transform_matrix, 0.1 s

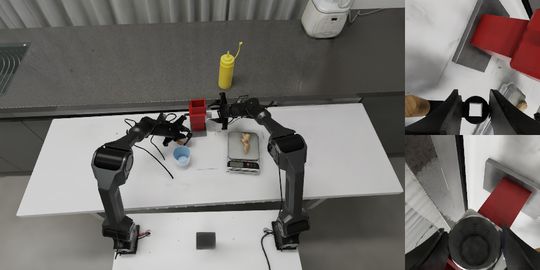R 496 -38 113, 37 73 -58, -81 -6 -59, 50. L 410 77 80, 30 -63 -72, 43 -58 69, 25. Camera -162 13 983, 53 -1 -85, -3 -100 -1
right matrix: 0.466 -0.805 0.366 0.496 -0.680 -0.060 0.731 -0.038 -0.567 -0.590 -0.576 0.113; gripper: 0.050
left matrix: 0.852 0.427 0.303 0.410 0.515 -0.581 -0.630 0.077 -0.093 0.693 -0.715 0.080; gripper: 0.025

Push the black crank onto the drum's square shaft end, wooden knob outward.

right gripper: 0.008
left matrix: 0.745 0.578 0.333 0.428 0.618 -0.409 -0.672 0.093 -0.252 0.706 -0.662 0.095; gripper: 0.000
